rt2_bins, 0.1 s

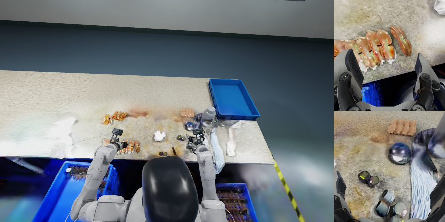R 556 -234 386, 95 16 -27, 17 -99 0, 126. L 455 319 383, 71 -18 -68, -19 -98 6, 83. Camera -54 5 1363, 65 -1 -76, 2 -100 3

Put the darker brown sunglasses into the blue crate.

0 128 128 128 128 128 128 0 132 122 118 130 139 138 162
